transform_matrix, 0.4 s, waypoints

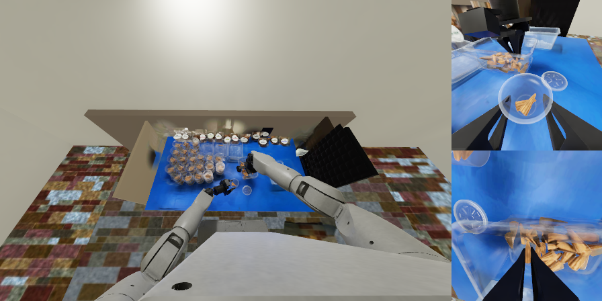R 515 -129 40, -14 1 -99, 97 20 -13, 9. L 420 -5 43, 40 -85 -34, -90 -43 0, 56. Base. Camera 160 58 1001, 50 0 -86, 0 -100 0
right matrix: -0.201 0.970 -0.139 0.515 0.979 0.204 0.011 -0.129 0.039 -0.134 -0.990 0.040; gripper: 0.009
left matrix: 0.146 -0.905 0.400 0.420 -0.310 -0.426 -0.850 -0.005 0.939 0.000 -0.343 0.043; gripper: 0.056
base: 0.000 0.000 0.000

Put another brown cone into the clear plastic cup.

right matrix: -0.161 0.973 -0.166 0.508 0.982 0.175 0.072 -0.135 0.099 -0.151 -0.983 0.121; gripper: 0.008
left matrix: 0.146 -0.905 0.399 0.420 -0.310 -0.425 -0.850 -0.005 0.939 0.001 -0.343 0.043; gripper: 0.053
